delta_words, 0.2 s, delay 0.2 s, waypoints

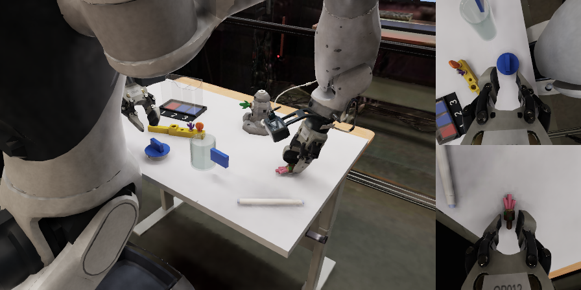R 187 474 666, -33 94 -6, -16 0 99, 31. L -179 412 761, 45 74 -49, -74 0 -68, 36. Camera 490, 0 53 85, 100 0 0

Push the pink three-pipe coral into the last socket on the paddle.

R left 6 up 16 away 4 tipaway 0 close 31 L right 4 up 11 away 13 tipaway 1 close 1
